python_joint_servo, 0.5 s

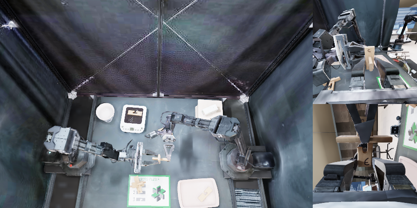R joints -27 28 8 77 104 -36, -29 -55 206, -99 11 -3, 3 -5 -100, 27. L joints -3 7 52 0 -64 -1, -30 -2 206, -7 -99 8, -100 7 1, 28. Camera -222 7 1257, 43 0 -90, 2 -100 1
right.servo_j([-0.465, 0.486, 0.141, 1.345, 1.811, -0.623])
right.gripper.move(0.027)
left.servo_j([-0.061, 0.117, 0.909, -0.001, -1.110, -0.010])
left.gripper.move(0.028)

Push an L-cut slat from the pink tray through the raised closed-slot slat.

right.servo_j([-0.466, 0.486, 0.142, 1.345, 1.811, -0.623])
right.gripper.move(0.000)
left.servo_j([-0.058, 0.126, 0.898, 0.000, -1.111, -0.012])
left.gripper.move(0.000)
